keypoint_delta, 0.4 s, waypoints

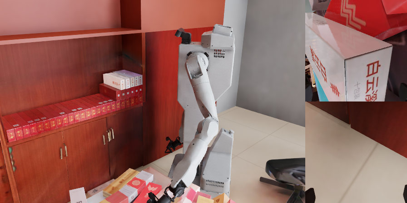R 142 1375 2356, -72 67 19, 25 0 97, 89. L -22 1058 1112, -72 54 -43, 47 84 27, 87. Base. Camera 1138, 0 34 94, 100 0 0

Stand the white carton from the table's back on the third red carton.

R500500500501500504499500495 L481515489495498497497486498 B500500500
